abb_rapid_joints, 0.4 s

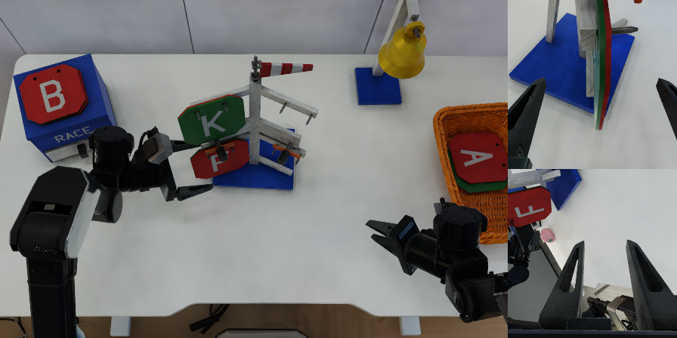R joints 9 100 -14 -40 32 69, 277 -203 103, 51 60 -61, -48 -40 -78, 36. L joints -8 136 -54 -47 -61 24, 419 126 87, 27 -92 -29, -94 -31 12, 95. Camera 39 25 1035, 36 0 -93, -1 -100 0
T_ROB_R: MoveAbsJ [8.9,100.4,-13.9,-40.0,31.6,68.9], vmax, fine, tool0;
T_ROB_R: g_MoveTo 36.0;
T_ROB_L: MoveAbsJ [-7.9,136.4,-53.7,-47.0,-61.5,24.2], vmax, fine, tool0;
T_ROB_L: g_MoveTo 95.4;

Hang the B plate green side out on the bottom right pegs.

T_ROB_R: g_MoveTo 36.3;
T_ROB_L: MoveAbsJ [1.9,128.3,-48.0,-38.5,-63.3,30.1], vmax, fine, tool0;
T_ROB_L: g_MoveTo 96.8;
